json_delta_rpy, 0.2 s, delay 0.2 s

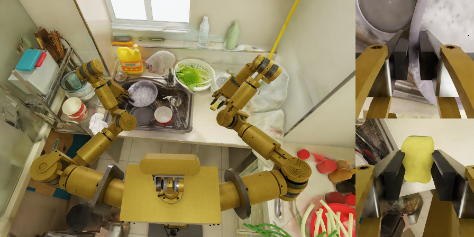R 456 -217 397, 6 28 -96, -48 -84 -28, 27. L 525 284 309, 20 -37 -91, 45 -79 42, 9. Camera -154 -27 1359, 47 2 -88, 3 -100 -1

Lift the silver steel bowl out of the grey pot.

{"right": {"position": {"x": -1.2, "y": 12.5, "z": -0.8}, "rotation": {"roll": 0.9, "pitch": -1.2, "yaw": 9.4}}, "left": {"position": {"x": -14.8, "y": -47.1, "z": 1.5}, "rotation": {"roll": 0.2, "pitch": 0.1, "yaw": -1.2}, "grip": 0.00}}
